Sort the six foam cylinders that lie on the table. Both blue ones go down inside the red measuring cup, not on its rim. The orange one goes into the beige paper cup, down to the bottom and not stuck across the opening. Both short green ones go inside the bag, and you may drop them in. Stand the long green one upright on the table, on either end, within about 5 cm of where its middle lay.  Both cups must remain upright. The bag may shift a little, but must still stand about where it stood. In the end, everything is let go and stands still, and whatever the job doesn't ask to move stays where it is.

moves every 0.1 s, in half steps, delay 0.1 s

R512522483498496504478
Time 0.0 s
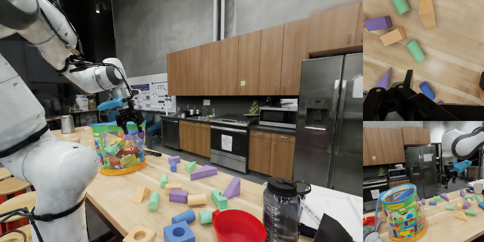C509 R443549452521598501413518546089e407461336

R524544467496492505478
R547592433490478513481
R566628405486466522491
R576652387482458527500
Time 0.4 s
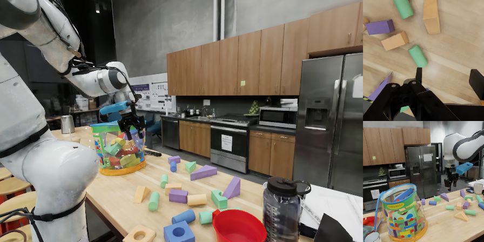C509 R449559445518598497410517539066e408460336

R577660381481454529500
R568654390481454529500
R565648398480456526500
R560626415480462520500
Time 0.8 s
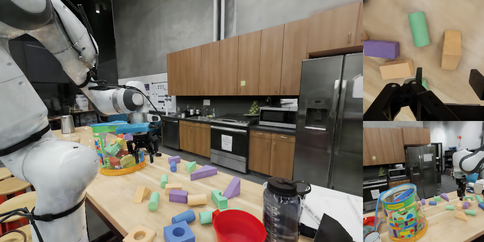C509 R460582428504599488402506518066e414459340

R556610428483466514500
R542580451487474510500
R531558465491482505500
R522532481497488503500
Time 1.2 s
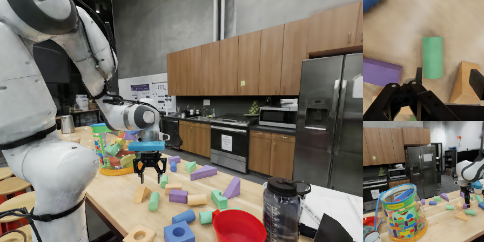C509 R466596418499598480400500505066e421458349

R516514489500492500500
R514504493501494498500
R513498495
R513498495
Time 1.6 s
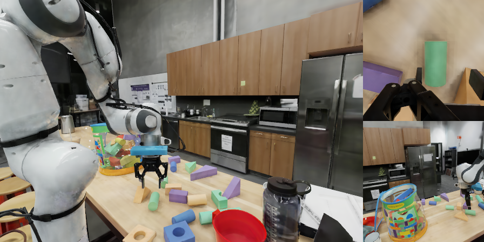C509 R466598418499598479400499503066e423458351

R513498495
R511498496
R506498496
R502500496
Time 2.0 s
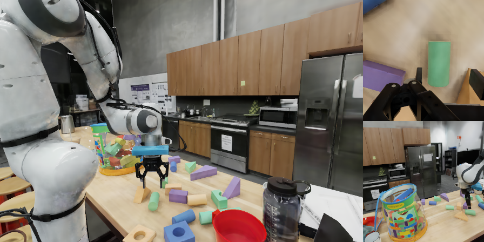C509 R468598417500598479400500502066e423458351

hold
hold
hold
hold
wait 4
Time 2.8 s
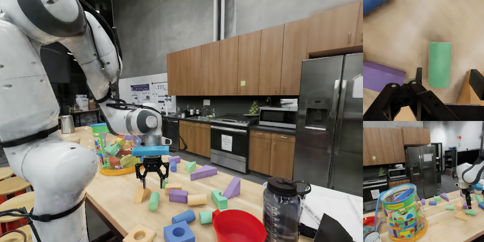C509 R468598417500598480400500501066e423458351

hold
hold
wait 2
R499520487
R501542472
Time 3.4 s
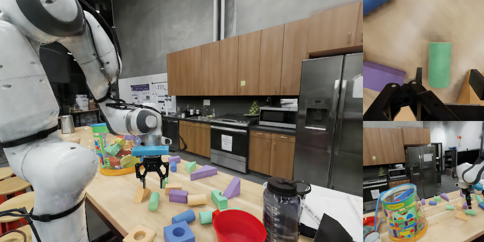C509 R468598417500598480400500501066e423458351

R500566465
R503582464
R502578475
R503570484
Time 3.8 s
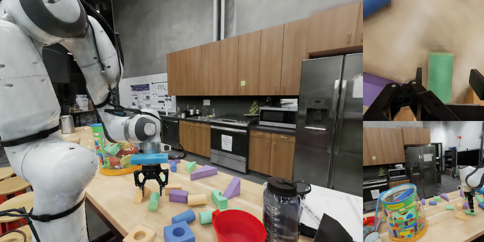C509 R467607412501598481400501500066e425459354

R503554493
R505542498
R506528501
R505518502
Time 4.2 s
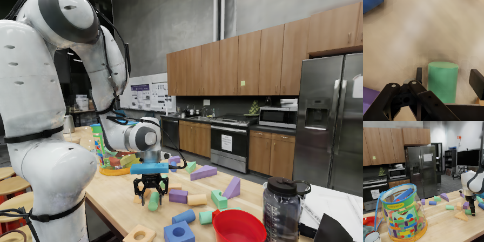C509 R467613410500598480400500499066e428459359

R505512502
R505508502
R505506502
R505504504
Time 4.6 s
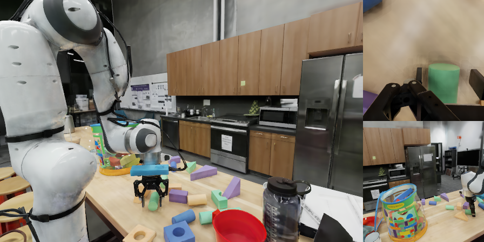C509 R467614410500598480400500500066e429459360

R505504504
R505502504
hold
hold
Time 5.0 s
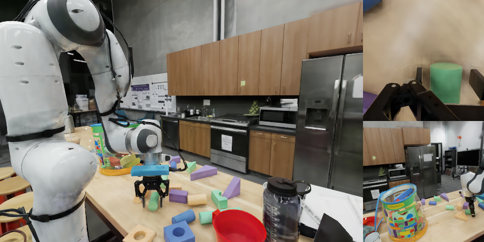C509 R468614411500598480400500502066e430460361

hold
hold
hold
R498498499500498500460
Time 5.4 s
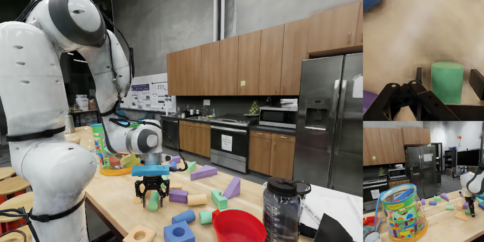C509 R468615411500598480400500502066e430460362

R498498499500500500460
R498498499500500500460
R498498499500500500460
R498498499500500500460
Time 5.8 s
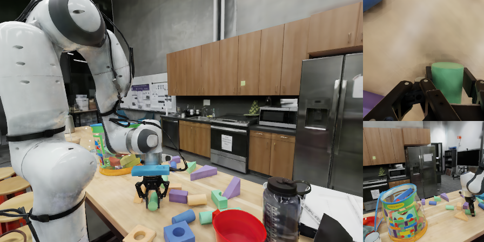C509 R468615411500598480400500501039e430460362

R498498499500500500462
R498498499500500500462
R498498499500500500463
hold
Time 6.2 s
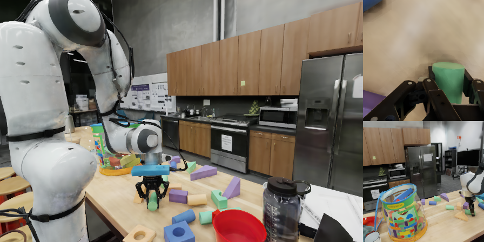C509 R468614411500598480400500501037e429460360

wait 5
R496478500
R496456500
R484420517504498502490
R471392535505496502490
R446366572510492502490
R427350601512490503490
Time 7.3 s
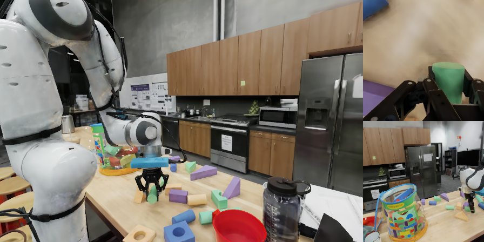C509 R467603414501598481400501502037e423459352

R413350623512488503490
R406358633512490503490
R403372641509492504490
R401384644508494506490
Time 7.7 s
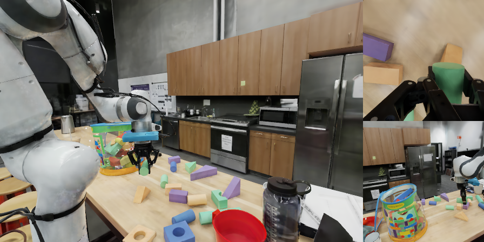C509 R455580432503599488400503497037e416459342

R403390645506494507490
R405392646506494507490
R410392644503496508490
R412392640500496509490
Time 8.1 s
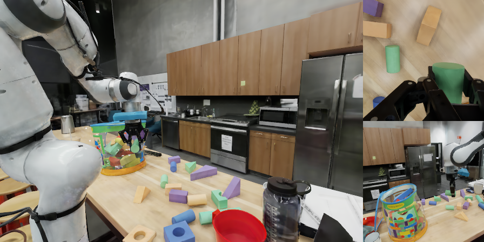C509 R442561451504600494400504493037e416459344

R413394641500496509490
R413396643500496509490
R410408648500498511490
R407418651498498510490
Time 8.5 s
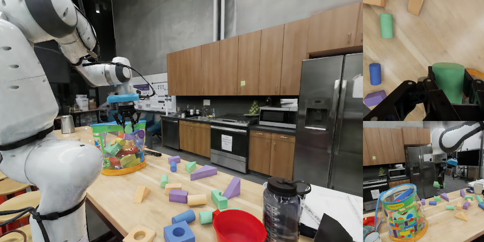C509 R431543469504600498400504492037e417459353

R405442661498496510490
R404462667497496507490
R403490674497496507490
R402508676496496505490
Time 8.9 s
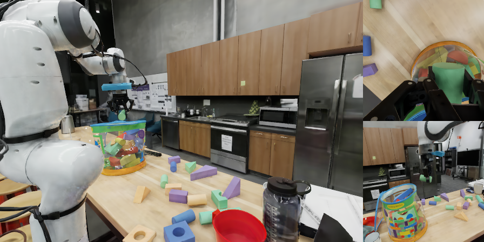C509 R418531488503600501401503490037e420461368

R408526667495496507490
R415536657495498507490
R435542627495498507490
R451544601496500505490
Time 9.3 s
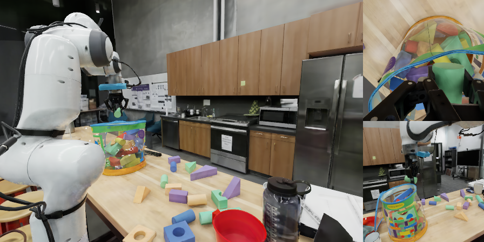C509 R406532508502600502401502488037e422468386

R468536567496500505490
R479528543
R484520526
R486518516
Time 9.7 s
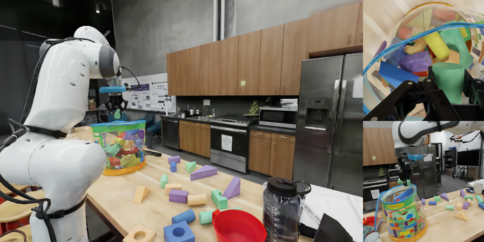C509 R404534515501600502401501489037e422473395

R485520513
R486524511
R486526511
R491520509
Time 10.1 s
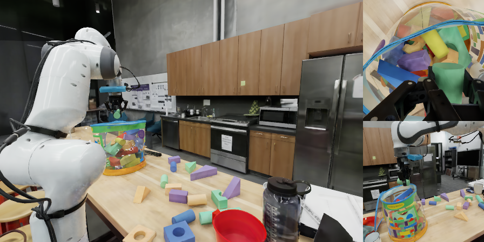C509 R403536516500600500401500489037e422474397

R497510507
hold
R501494498
R502492496
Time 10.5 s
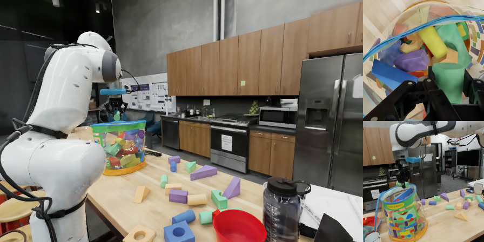C509 R402538517500600499401500489037e422476399

R500496496
R501498494
R502500495
R502500495
R502500495
R502500495
R502500495
R502500495
R502500495
R502502495
R502502496
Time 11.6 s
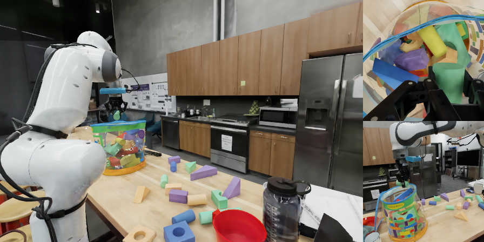C509 R402537517500600500401500488037e422476399

hold
hold
hold
hold
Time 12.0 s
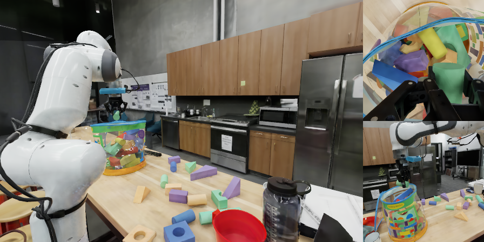C509 R402537516500600499401500488037e422475398

hold
R503500503500500500529
R501500503500500500530
R501500503500500500530
R499500502500500500522
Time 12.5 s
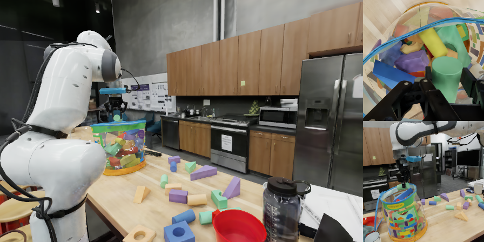C509 R402537516500600499401500488053e422475398

R519496487500500500513
R537494471
R579494430
R612496396
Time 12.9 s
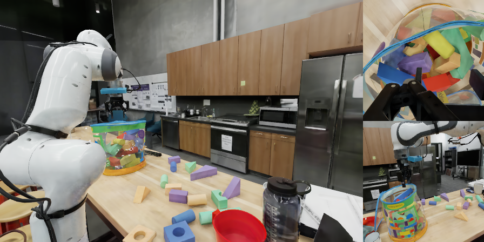C509 R407537514501600499400501490067e423473394

R633510368
R644522352503498503500
R637558353
R625588361505498504500
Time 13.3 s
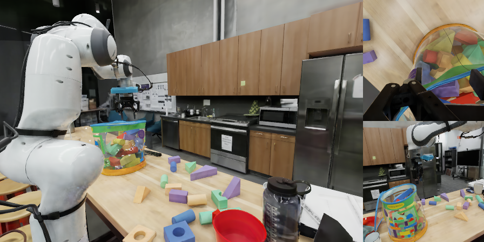C509 R430539497501600498400501492067e425465380

R610614376505498504500
R600628389
R591632403505498504500
R585630413505498502500
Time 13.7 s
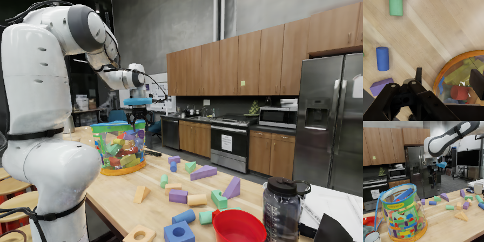C509 R449557479501600497400501494067e425461368

R580624424505498502500
R578620432507496503500
R578616438505494502500
R578616443505494502500
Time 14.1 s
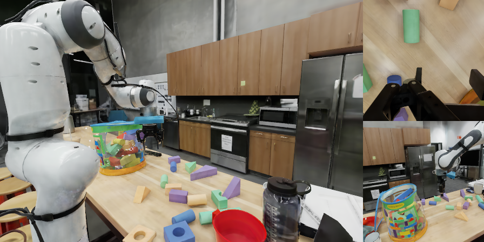C509 R463578466501600497400501495067e427460366

R570608455505494502500
R566602466505494502500
R549578484504494502500
R535558496504494502500
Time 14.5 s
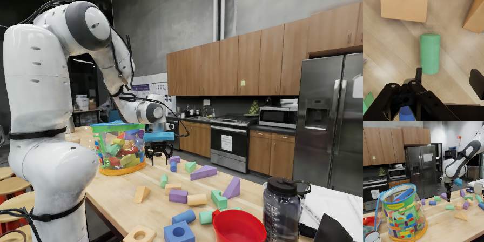C509 R473594456500600498400500496067e431461369

R519532511504494502500
R512514518504494500500
R506502520504494500500
R506498520504494500500
